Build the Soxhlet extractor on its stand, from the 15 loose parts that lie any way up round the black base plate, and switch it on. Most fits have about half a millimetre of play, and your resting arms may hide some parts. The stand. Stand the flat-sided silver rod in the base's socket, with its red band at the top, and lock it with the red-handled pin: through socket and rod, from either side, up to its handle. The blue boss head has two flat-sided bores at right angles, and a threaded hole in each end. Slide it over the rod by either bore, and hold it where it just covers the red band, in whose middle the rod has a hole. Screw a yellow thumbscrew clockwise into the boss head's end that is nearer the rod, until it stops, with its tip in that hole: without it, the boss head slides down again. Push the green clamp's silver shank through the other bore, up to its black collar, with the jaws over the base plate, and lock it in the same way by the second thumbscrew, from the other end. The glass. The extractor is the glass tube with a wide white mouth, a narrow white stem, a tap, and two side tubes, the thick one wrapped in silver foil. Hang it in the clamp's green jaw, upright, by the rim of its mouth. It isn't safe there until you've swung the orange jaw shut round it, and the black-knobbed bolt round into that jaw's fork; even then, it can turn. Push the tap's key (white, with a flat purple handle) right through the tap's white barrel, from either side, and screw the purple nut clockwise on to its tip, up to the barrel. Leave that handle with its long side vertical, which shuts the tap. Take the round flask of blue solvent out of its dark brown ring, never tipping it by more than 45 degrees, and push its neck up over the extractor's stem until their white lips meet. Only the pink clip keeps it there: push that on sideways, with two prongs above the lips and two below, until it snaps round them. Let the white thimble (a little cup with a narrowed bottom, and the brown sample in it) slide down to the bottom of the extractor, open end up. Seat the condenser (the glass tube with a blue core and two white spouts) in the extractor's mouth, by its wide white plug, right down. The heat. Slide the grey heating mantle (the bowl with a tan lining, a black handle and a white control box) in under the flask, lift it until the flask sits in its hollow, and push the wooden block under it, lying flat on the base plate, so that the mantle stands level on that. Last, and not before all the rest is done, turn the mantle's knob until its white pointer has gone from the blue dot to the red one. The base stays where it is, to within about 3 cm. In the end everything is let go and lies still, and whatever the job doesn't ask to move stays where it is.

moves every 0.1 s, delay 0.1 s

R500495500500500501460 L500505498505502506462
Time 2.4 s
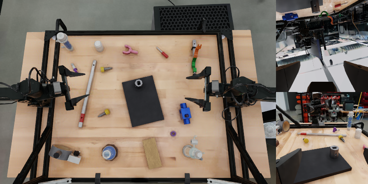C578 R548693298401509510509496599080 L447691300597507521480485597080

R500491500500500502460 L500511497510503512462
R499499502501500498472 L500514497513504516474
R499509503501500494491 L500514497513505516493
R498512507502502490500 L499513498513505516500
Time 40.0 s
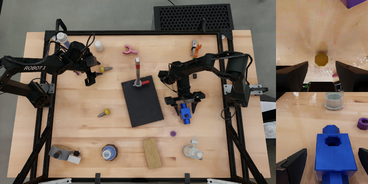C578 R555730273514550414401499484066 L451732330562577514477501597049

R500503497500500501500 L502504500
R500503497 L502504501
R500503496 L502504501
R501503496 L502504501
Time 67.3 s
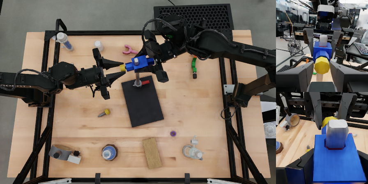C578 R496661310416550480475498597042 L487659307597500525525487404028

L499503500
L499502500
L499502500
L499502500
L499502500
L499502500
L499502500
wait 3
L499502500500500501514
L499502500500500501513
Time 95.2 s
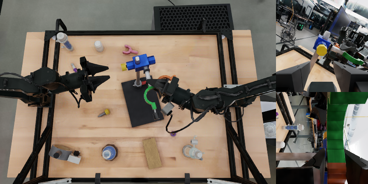C578 R506659295410501543499400499018 L473660304597500525522453414040

R499501506
R498501505
R498501505
R499500504
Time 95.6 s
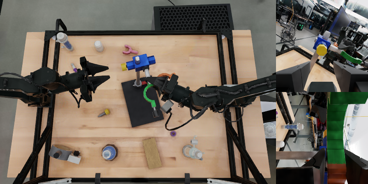C578 R506659298410501543499400500018 L473660304597500525522453414040

R499500503
R499501502
R500501502
hold
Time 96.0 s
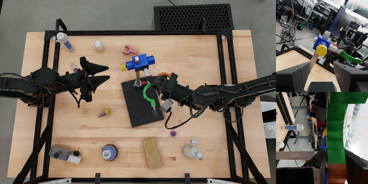C578 R505659298409501542499400500018 L473660304597500525522453414040

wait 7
R500500501500500500520 L499505498500500502509
R500500501500500500520 L498512495499501504509
R500500501500500500517 L497514493499502505506
R503500497 L497514494499502505500
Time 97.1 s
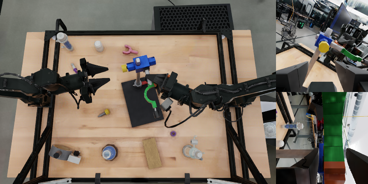C578 R505659299410501543499400500035 L473663302597504524523454414048

R505501496 L497514494499502505500
R509501494 L498514494499502505500
R511500494 L498515494499502506500
R512500493 L497513494499502505500
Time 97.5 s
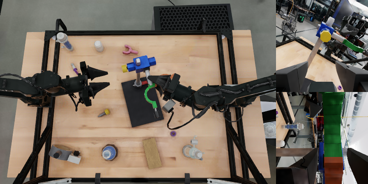C578 R509659297410501543499400500036 L472669300597512522525455414049

R512500493 L497513494499502506500
R513500493499499499500 L497514494499501506500
R512501492 L498514494499501506500
R511500491499498500500 L498513493499502506500
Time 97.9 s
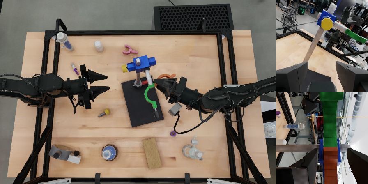C578 R513659294409502542498400500036 L471674297596520519526455414049

R510501489498497500500 L498515495499501507500
R509500488498496500500 L498513494499501507500
R508502488498495499500 L498513494499501507500
R508502488497495500500 L498514494499501507500
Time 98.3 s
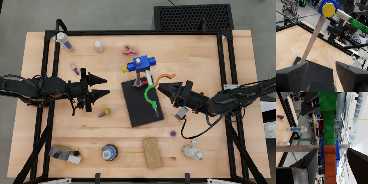C578 R517659290408503538498400503036 L470680295594529517529457415049

R508502488497495500500 L498514494499502507500
R507504487496494499500 L497514495499501508500
R507505487496493499500 L497514495499501509500
R506506487496493499500 L497514494499500509500
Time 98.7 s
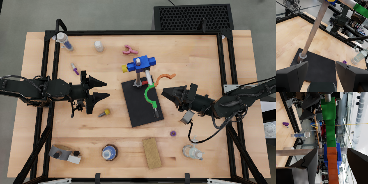C578 R520660285405506531497400508036 L469686293590540515532459415049

R504507488496494499500 L498514494499500510500
R503508488496494499500 L498514494499500510500
R503509488496493499500 L498513495499500510500
R502511488496493498500 L497514495499500511500
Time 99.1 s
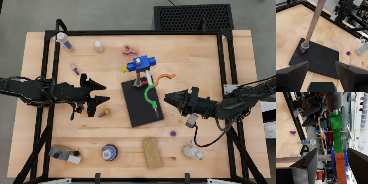C578 R522663281403508524495401512036 L468690291585551514537462415049

R500512490495494498500 L497514495500500511500
R500512491495494498500 L496514495500500511500
R499513491496494498500 L496514494500499512500
R498513491496494499500 L497514494500499512500
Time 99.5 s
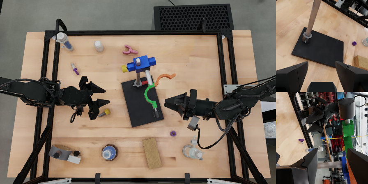C578 R522668277402513514490402519036 L467697288575565514543469415049

R498512492496495499500 L496513494501500511500
R497513494496495498500 L496513495501500511500
R497514494496495497500 L496513494501500511500
R497514494496495498500 L496513494501500510500
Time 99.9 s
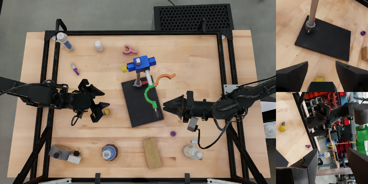C578 R521672275401515508487404523036 L466701286565574515547476415049

R497514495496496498500 L495512494501500509500
R497515497496496498500 L495513494501500509500
R497514496496496498500 L496513494501501509500
R497515496497496498500 L496512494501501509500
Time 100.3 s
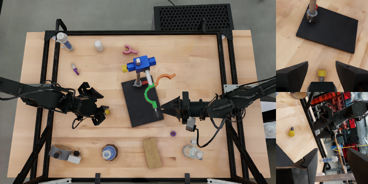C578 R520679273402519501482406529036 L464707284554583516549485414049

R497514496496496498500 L495512493501501508500
R497515498496496497500 L495512493501501507500
R497514497496496497500 L496513493501501507500
R497515498496496498500 L496512493501502507500
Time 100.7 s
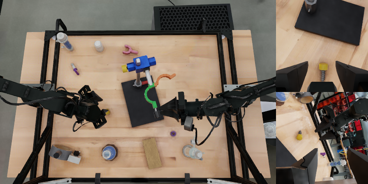C578 R519684272402522496478408532036 L462712281546587517549490414049

R497514498496496498500 L495512494501502507500
R497514498496496498500 L496512494501502506500
R497515498495496497500 L496513494501502506500
R496514499495496497500 L496513494500501506500
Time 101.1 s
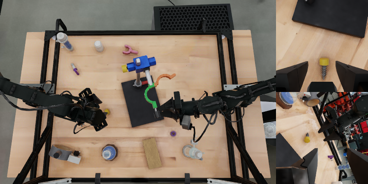C578 R518690272404525490473411537036 L460717279537591517548497412049

R496514499495496498500 L496513494500501505500
R495514499495496498500 L498513495500501504500
R495514499496495498500 L498514495501502504500
R493512499496495498500 L498510497500501503500
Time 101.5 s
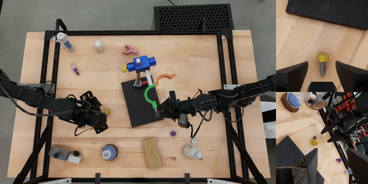C578 R516695272405527484469415542036 L460722277532593517546500411049

R492511499495495498500 L499506499
R491510500495495498500 L500505500
R490509500496495499500 L500503500
R488506500497495500500
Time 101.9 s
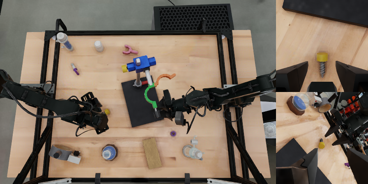C578 R512700272407528475463419545036 L459724276531594517546500411049

R487505501498496500500
R487504501498496500500
R486502502499496501500
R487501502499496502500
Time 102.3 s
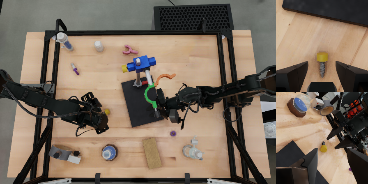C578 R508702273408528471461420546036 L459725276531594517546500411049

R486500502500497502500
R486501502500497501500
R487500502500497501500
R488500502500498502500
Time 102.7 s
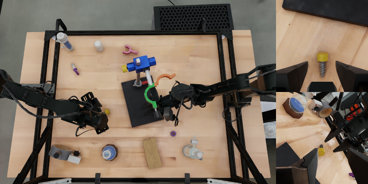C578 R502703274409526467461420546036 L459725276531594517546501411049

R488499502501498502500
R489499502501498502500
R490499502
R492500501501499501500
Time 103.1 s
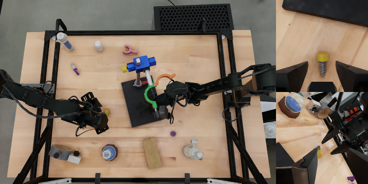C578 R497703275409524465462419544036 L459725276531594517546501411049

R492500501501499502500
R493500501
R494500501500498501500
R494499500
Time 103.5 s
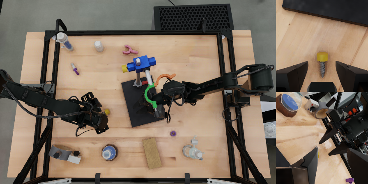C578 R495703275409522465463418543036 L459725276531594517546501411049

R495500501501499501500
R496500501
R496500500
R495499500
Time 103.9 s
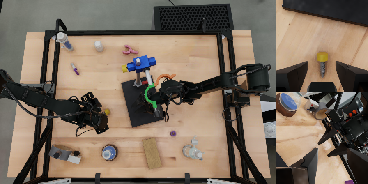C578 R493703276410522463463417542036 L459725276531594517546501411049

R495499500500499501500
R495500499
R495500500
R495500501501500501500
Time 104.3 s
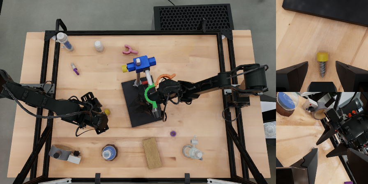C578 R490703276409521463463417542036 L459725276531594517546501411049

R495500500
R495500499
R496499499500499501500
hold
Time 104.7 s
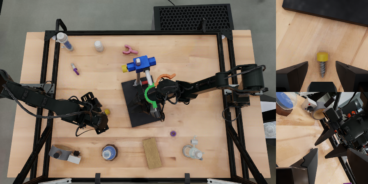C578 R489703276409521463464417542036 L459725276531594517546501411049

hold
hold
hold
L501504500
L502508501
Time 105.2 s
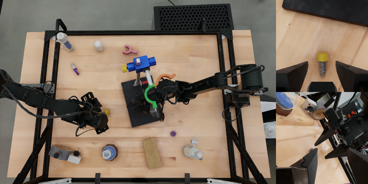C578 R489703276409521463464417542036 L459725276531594517546500411049

L502510501
L502509501
L502507501
L502506501
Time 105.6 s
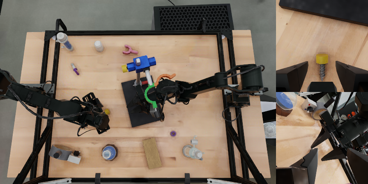C578 R488703276410520463464416542036 L460728277531594517546500411049

L501507500
L501507500
L501506501
L501505501
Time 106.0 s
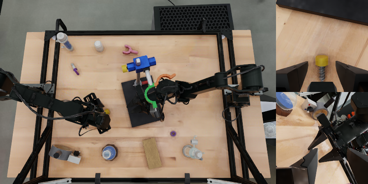C578 R488703276410520463464416542036 L461731277531594517546500411049

L500506501
L500506500
L501505501
L501504501
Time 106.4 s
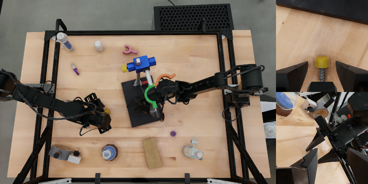C578 R488703276410520463464416542036 L461732277531594517546500411049

L501505500
L501505500
L501505500
L500506500
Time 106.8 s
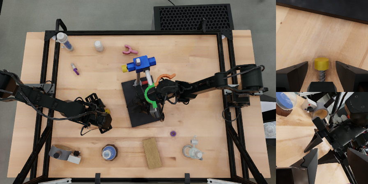C578 R488703276410520463464416542036 L461734277531594517546500411049

L501505501
L501503501
hold
hold
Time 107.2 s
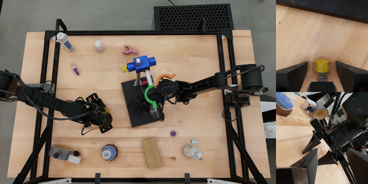C578 R488703276410520463464416542036 L462735277531594517546500411049

hold
hold
L500500500500500500460
L500500500500500500460
L500500500500500500463
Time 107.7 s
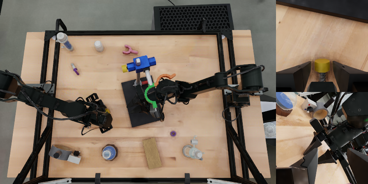C578 R488703276409520463464416542036 L462735277531594517546500411031

L500500500500500500475
L500500500500500500475
L500500500500500500475
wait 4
L500494500
L501488500
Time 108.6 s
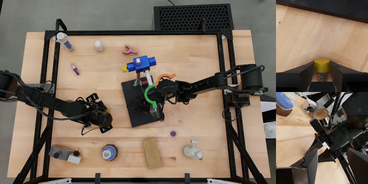C578 R488703276409520463464416542036 L462735277531594517546501411025

L503484499
L506485498499500498490
L508486498498500497490
L509486497498500496490
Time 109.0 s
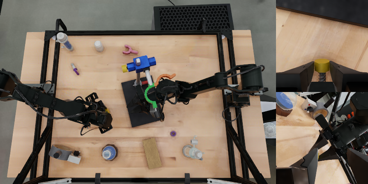C578 R488703276409520463464416542036 L463730277531594516546500411025

L509487497497501496490
L510487497497501496490
L510488497497500497490
L510487496496500496490
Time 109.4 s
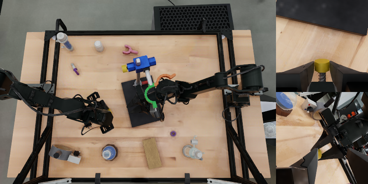C578 R488703276410520463464416542036 L467725276536593512545494411025

L510487496496501496490
L510487497496501496490
L511486497495501496490
L510487497493502497490
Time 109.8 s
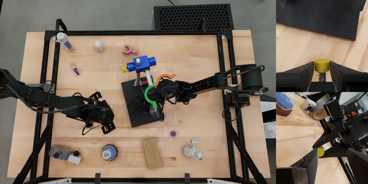C578 R488703276410520463464416542036 L470721275540591506544486411025

L510487496493502497490
L509488496491503496490
L509487496490504496490
L509486495487506495490
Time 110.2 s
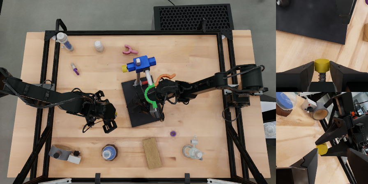C578 R488703276410520463464416542036 L474716273544589493540474412025

L509486495485507495490
L509486496487507494490
L509486496489506494490
L508487496491505495490
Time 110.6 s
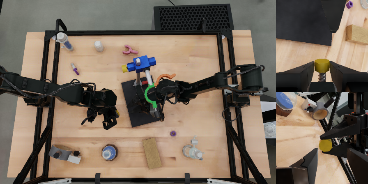C578 R488703276410520463464416542036 L477712272548584475531457415025

L506489497493503496490
L505491498496502496490
L503495499498501498490
L502498500
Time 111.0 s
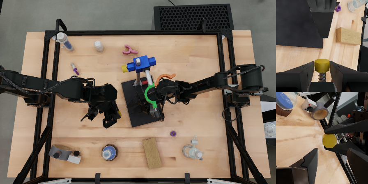C578 R488703276410520463464416542036 L479709270552579466525448418025

hold
hold
hold
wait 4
R494501498500500501514
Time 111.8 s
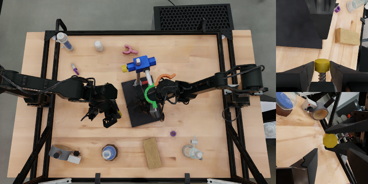C578 R488703276410520463464416542036 L479708271552579466525448418025

R488503497500500502514
R486503495500500502509
R487502495
R488501495
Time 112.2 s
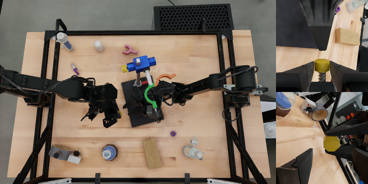C578 R484705274409519462466416541050 L479708271552579466525448418025

R488501496
R493501497
R494501497
R493501497
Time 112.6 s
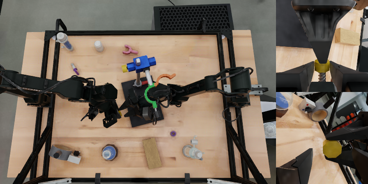C578 R481705273409519462466415541050 L479708271552579466525448418025

R493501497
R496501499
R497500499
R496500498
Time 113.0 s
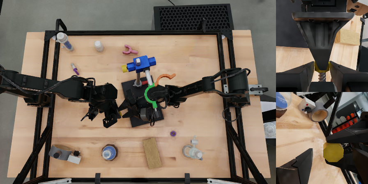C578 R479706272409519462465415541050 L479708271552579466525448418025

R495501498
R495500499
R495500499
R497501499
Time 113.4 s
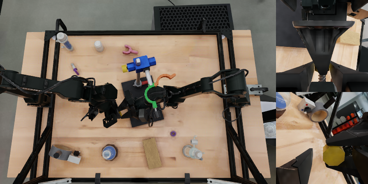C578 R477706271409519462465415541050 L479708271552579466525448418025

hold
hold
hold
hold
R501500501499500500460
